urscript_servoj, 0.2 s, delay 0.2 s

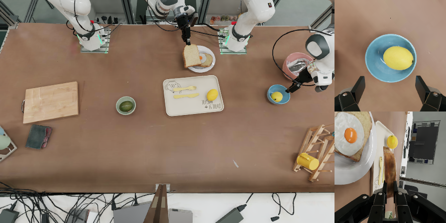R joints -25 -74 111 -107 -11 145 14, 118 159 151, 91 25 -34, 33 11 94, 13. L joints 104 1 -76 -139 1 139 -22, 427 744 156, 0 0 -100, 74 -67 0, 83. Camera 884 8 1035, -33 1 -95, 0 100 1
servoj([-0.4324, -1.2971, 1.9355, -1.8680, -0.1938, 2.5282, 0.2495]) # right
rq_move(217) # right
servoj([1.8096, 0.0176, -1.3230, -2.4333, 0.0225, 2.4184, -0.3753]) # left
rq_move(15) # left

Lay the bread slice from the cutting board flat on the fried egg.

servoj([-0.4860, -1.3393, 1.9365, -1.7764, -0.2148, 2.6352, 0.2387]) # right
rq_move(216) # right
